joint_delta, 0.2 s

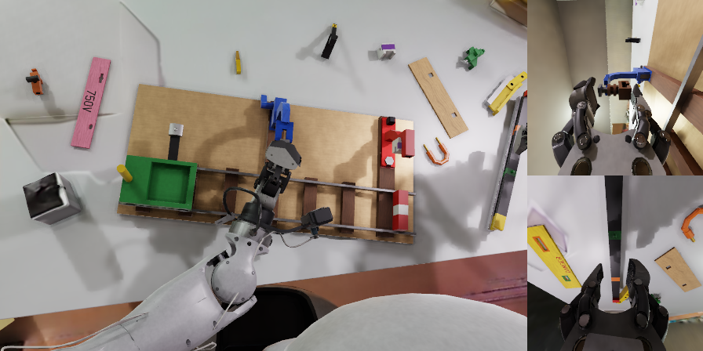R joints -161 44 113 -58 -126 -11 -55, 406 -490 70, -13 5 -99, 39 92 0, 42. L joints 80 -60 -27 -92 166 25 -37, 378 50 115, 92 -39 0, 1 2 -100, 58. Camera 155 195 868, 23 -14 -96, -3 -99 14

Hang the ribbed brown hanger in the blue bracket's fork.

R500500500500500500500499 L497502501500497500500459
